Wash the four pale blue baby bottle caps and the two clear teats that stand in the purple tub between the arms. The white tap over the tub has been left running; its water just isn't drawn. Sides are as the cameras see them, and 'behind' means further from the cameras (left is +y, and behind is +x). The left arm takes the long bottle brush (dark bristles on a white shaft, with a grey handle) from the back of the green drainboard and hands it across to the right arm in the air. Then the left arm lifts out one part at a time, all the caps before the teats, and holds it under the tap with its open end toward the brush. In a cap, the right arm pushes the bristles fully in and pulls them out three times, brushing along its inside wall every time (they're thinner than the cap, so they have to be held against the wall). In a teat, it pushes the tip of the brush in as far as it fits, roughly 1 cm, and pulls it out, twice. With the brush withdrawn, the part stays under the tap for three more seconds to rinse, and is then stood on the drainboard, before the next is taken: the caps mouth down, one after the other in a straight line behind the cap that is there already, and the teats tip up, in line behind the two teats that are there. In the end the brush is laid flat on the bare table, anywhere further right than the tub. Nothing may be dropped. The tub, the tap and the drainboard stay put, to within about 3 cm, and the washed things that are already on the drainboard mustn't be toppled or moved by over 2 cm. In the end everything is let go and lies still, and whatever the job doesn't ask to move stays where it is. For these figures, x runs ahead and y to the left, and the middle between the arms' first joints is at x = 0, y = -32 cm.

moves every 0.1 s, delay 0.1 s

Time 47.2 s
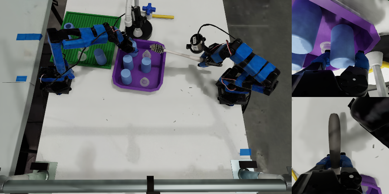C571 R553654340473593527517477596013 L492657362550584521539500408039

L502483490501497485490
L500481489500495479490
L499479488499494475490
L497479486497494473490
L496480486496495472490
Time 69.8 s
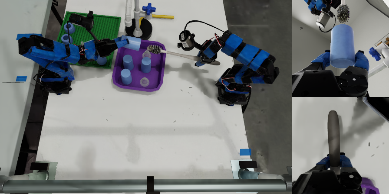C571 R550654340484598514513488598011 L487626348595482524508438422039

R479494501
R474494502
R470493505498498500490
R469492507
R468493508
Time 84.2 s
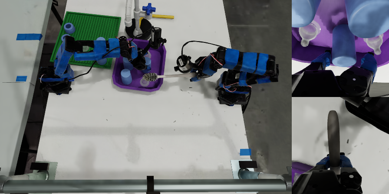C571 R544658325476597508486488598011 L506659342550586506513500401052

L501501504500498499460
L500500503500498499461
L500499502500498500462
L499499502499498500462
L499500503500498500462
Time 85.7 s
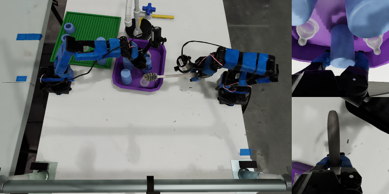C571 R544658325476597508486488598011 L506658343552585507515499401039

L496486509494486487490
L492487513491481484490
L491486514489479481490
L489483511490481478490
L487480507491485476490
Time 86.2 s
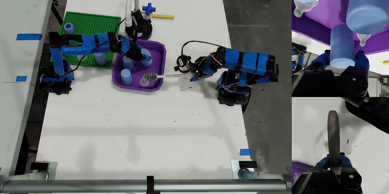C571 R544658325476597508486488598011 L504650349572568515542475412039

L484477503493488475490
L482476500494491474490
R504499506500504499490 L481474498494493472490
R508498512500508499490 L480472498494494470490
R510497523500518500490 L480473496496496471490
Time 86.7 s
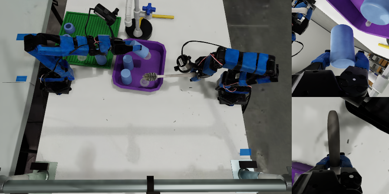C571 R545658326476597508488488599011 L495637350593528524536442427039

R513497531500526499490 L479475495496498472490
R512498525499523499490 L485482497497499480490
R509498517499518500490 L490489498498500488490
R505498509500510500490 L495494499499500494490
R502499504500505501490 L498498500
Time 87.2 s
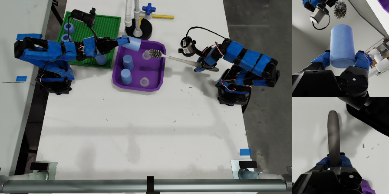C571 R550658336481597514517489598011 L487627349596494526513428432039

R501499502500503500490
R501498503
R502499503
R501499503
R501499502
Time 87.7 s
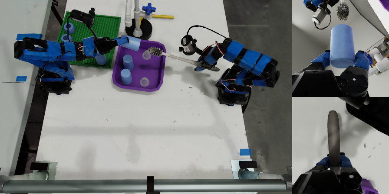C571 R550657337481597515519489598011 L487626349596493526513428432039

hold
hold
hold
hold
R493496499500498500490
R486492498499496500490
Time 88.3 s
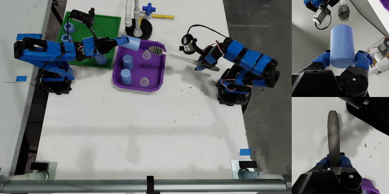C571 R550657337481597515520489597011 L487626349596493526513428432039

R480492499499497501490
R477494500500497502490
R475494503499497500490
R474493505498498498490
R474492511498498498490
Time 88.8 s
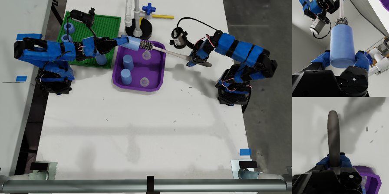C571 R539652340480597513519491598011 L487626349596493526513428432039

R473491516
R473492510 L501501498
R474494501 L501501498
R485498498 L501501498
R494500499 L501501498
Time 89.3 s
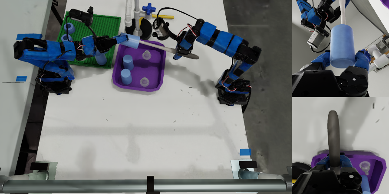C571 R528649344482598511516492598011 L486626350596492528514428432039

R499500498
R498500498
R498500498
R499500498
hold
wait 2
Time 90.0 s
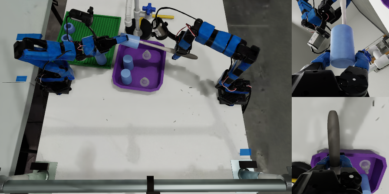C571 R527649344481598511517492598011 L486626350596492528514428432039

R506502505501499501490
R512504509503498501490
R524507506503499501490
R533509501503502501490
R535510494502502501490
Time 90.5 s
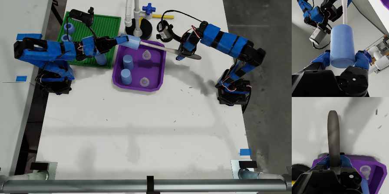C571 R533651344481597513514490598011 L486626350596492527513428432039

R534510489
R527508490502501501490
R520505494
R502500498500500500490
R486495500498499499490
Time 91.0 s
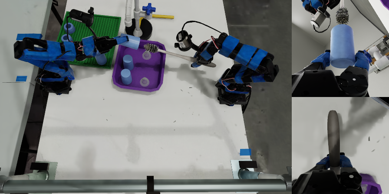C571 R546655340481597515517488598011 L486626350596492527513428432039

R477492504
R473492506498497499490
R469491510
R466491511
R472492508
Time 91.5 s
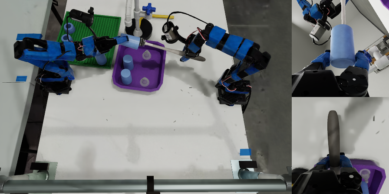C571 R533650344481597513515490598011 L486626350596492527513428432039

R479494504499500500490
R497499504500501501490
R511502505503500503490
R525507502
R534509500503502501490
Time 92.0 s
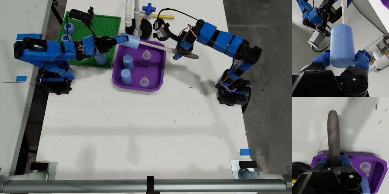C571 R531650345481597512514490599011 L486626350596492528514428432039

R535510493502502501490
R533510488
R526507490502500501490
R520505495503500501490
R502500498500500501490
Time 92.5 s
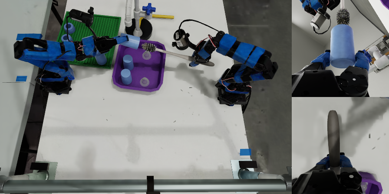C571 R545655340482597514516489598011 L486626350596492528514428432039

R486495499498500500490
R476492504
R472492507498497499490
R469491510499497499490
R467491511
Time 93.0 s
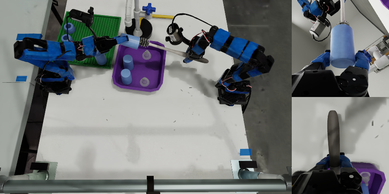C571 R537651343480597514517490598011 L486626350596492528514428432039

R472492508499499500490
R479494504
R497499503
R511502505502500502490
R525507502503500502490
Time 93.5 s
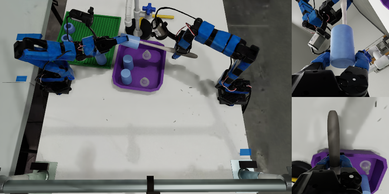C571 R528649345481598511514491599011 L486626350596492528514428432039

R534509500503502501490
R535510494
R533510488
R527508490
R520506495503500501490
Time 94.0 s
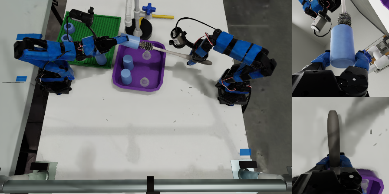C571 R543655341482597514517489598011 L486626350596492528514428432039

R518505497502500500490
R519505497501500499490
R512503499
R504501500
hold
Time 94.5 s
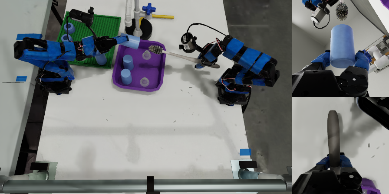C571 R550657339481597516517487598011 L486626350596492528514428432039

R502500501
R502500501
R502501501
hold
hold
hold
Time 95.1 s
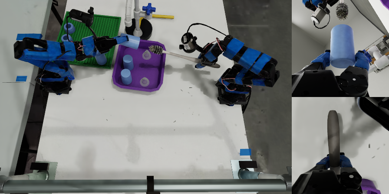C571 R551657339482597516517487598011 L486626350596492528514428432039

hold
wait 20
L498500507503497503490
L495502515506493507490
L490508523508490517490
L486512529508488524490
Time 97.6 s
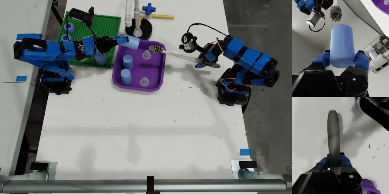C571 R551657339482597516517487598011 L485629352595502531524432430039

L483515532507488528490
L480519533506489532490
L478518532504491533490
L477517532501493533490
L475518531498495532490
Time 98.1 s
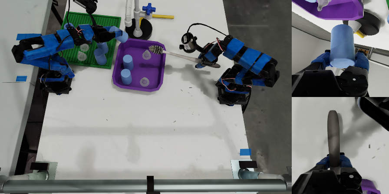C571 R551657339482597516517487598011 L476639367574548547565467431039

L474519529495497531490
L475519524493499528490
L476520520491501525490
L480521508491501518490
L485521498492501511490
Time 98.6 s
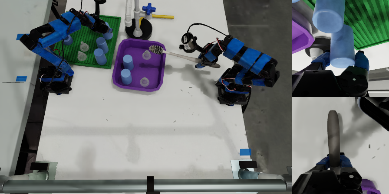C571 R551657339482597516517487598011 L464650379539583540574498433039

L491518498496501506490
L496517501499500502490
L498512502
L497509501
L497505501500499500515
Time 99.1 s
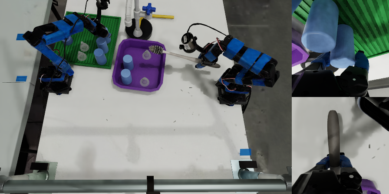C571 R551657339482597516517487598011 L462657379534586537573500432039

L497503501499499501515
L497502501499499501513
L497501501
L498501502
L498500502
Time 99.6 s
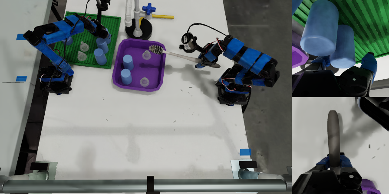C571 R551657339482597516517487598011 L462658379534586537574500432052

L498501500
hold
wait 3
L503491497502502499500
L507482494503505498500
L505476493503504498500
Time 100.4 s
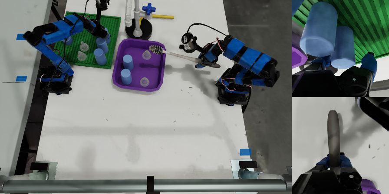C571 R551657339482597516517487598011 L461656378533587537574500433052

L502474493502503498500
L506480485502506497500
L510486478502508496500
L519492468505515493500
L527496460507521489500
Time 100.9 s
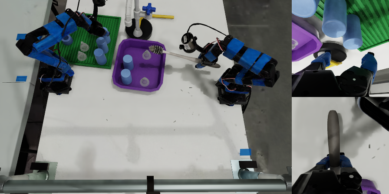C571 R551657339482597516517487598011 L464647371542583537566500425052

L530500456507524487500
L530503454506525487500
L526508457504522490500
L522512461502520492500
L514511473501513495500
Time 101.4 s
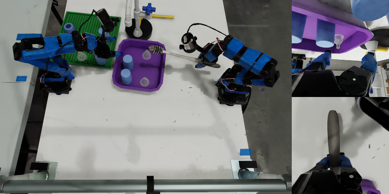C571 R551657339482597516517487598011 L480648348573566520527500404052

L507508483500508497500
L503504491499503498500
L500503495
L500502497
L500502497
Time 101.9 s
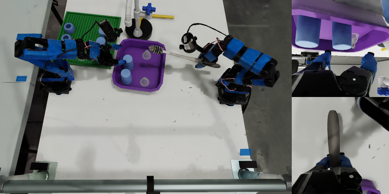C571 R551657339482597516517487598011 L482650344575564516521500402052

L500501497
L500502497
L501501498
hold
hold
hold
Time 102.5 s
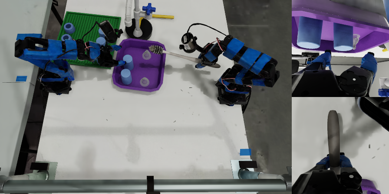C571 R551657339482597516517487598011 L482650343575564515520499402052

hold
L504501500500500501500
L509501501500501502500
L512507506499499505500
L512515511498497509500
L509515509498497509500
L509509505499499506500
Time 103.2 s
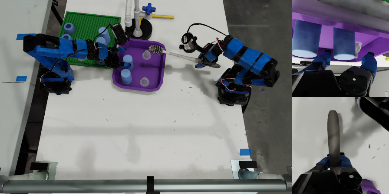C571 R551657339482597516517487598011 L487657344567573513520499402052

L506505504500499503500
L504503504500499502500
L503501504500499501460
L502499503500499500460
L500499503500499500461
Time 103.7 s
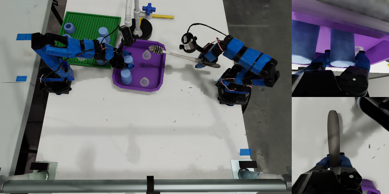C571 R551657339482597516517487598011 L489659345564576513520499402038

L500499503500499500463
L500499503500499500463
L500499503500499500463
L500499503
L500499502
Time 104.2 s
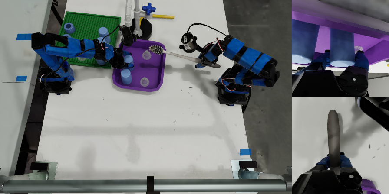C571 R551657339482597516517487598011 L489659345563576513521499402038

hold
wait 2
L499495501501500497490
L499490501501499493490
L498486504500495486490
L496486506499492482490
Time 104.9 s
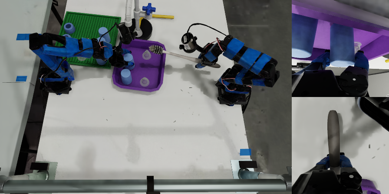C571 R551657339482597516517487598011 L489656346569571515523498403038

L496481505497491476490
L498476504495490469490
L499472502494492466490
L498472501493494467490
L498473499492496467490
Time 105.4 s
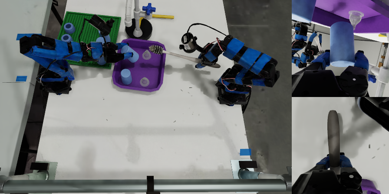C571 R551657339482597516517487598011 L488642348593529523531474408038

L497476499491498468490
L497475498492500470490
L498472498493502470490
L498480499495502479490
L499490499497502489490
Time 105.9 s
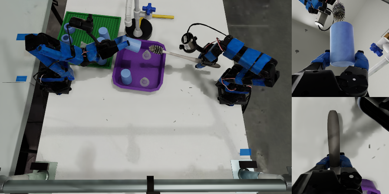C571 R551657339482597516517487598011 L487627348594476524509449415038

L499493499499501493490
L500498500
hold
hold
L499498499
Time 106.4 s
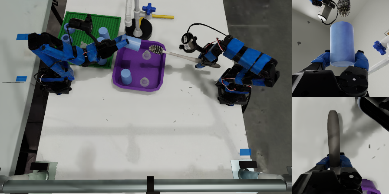C571 R551657339482597516517487598011 L487626348592470524505447415038

hold
hold
hold
hold
R492496495499501501490
R485493490498501502490
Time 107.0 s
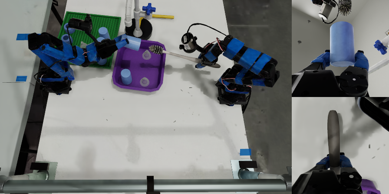C571 R551657339482597516518487598011 L487625348592469524504447416038

R479492494499499503490
R476493500499497502490
R474492505499498500490
R473492506498498499490
R473491512
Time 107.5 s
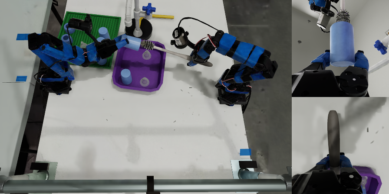C571 R541652340479597514519490598011 L487625348592469524504447416038

R473490518
R473491511
R474494502
R483497499
R494499500
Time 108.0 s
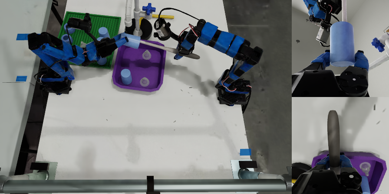C571 R529649344481597512516491598011 L486625350591469526506447416038

R498499500
R497498499
R498499499
R498499499
hold
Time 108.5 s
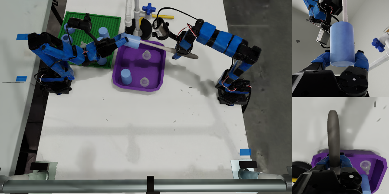C571 R528649344481597512516491598011 L486625350591469526506447416038

hold
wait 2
R504500504
R509501508502499501490
R523506504503499501490
R534509500503502501490
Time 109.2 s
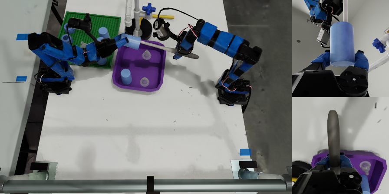C571 R530649344480597513514490598011 L486625349592469525505447416038

R536510493502502500490
R534510488
R530509489501501499490
R525508491
R503501497
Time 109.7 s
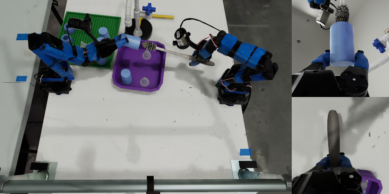C571 R546654340480597516518488598011 L486625349592469525505447416038

R482495502500499502490
R474493505498499500490
R473494505497497497490
R470493509498497497490
R467491512
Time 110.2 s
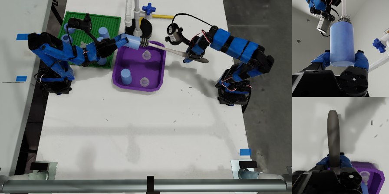C571 R535650343480597513516490598011 L486625349592469525505447416038

R473494509499500500490
R480496504
R498500504
R511503505502500502490
R524507502503500502490 L501501498
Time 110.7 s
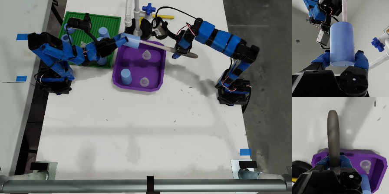C571 R528649345481597512515491598011 L486625350591469526506447416038

R535508499503501501490
R536510493
R534510487
R529509488501501499490
R525508491
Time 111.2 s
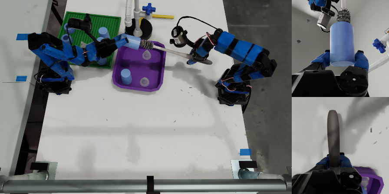C571 R543653341480597515518489598011 L486625349592469525505447416038

R503501498500500500490
R482495503500499502490
R474493505498498500490
R473494504497497497490
R470493508497498497490
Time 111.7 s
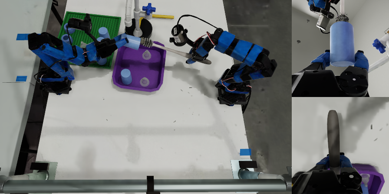C571 R539652342479597515519489598011 L486625349592469525505447416038

R467491512
R473494509
R480496505
R498500504501500501490
R511502505503500502490
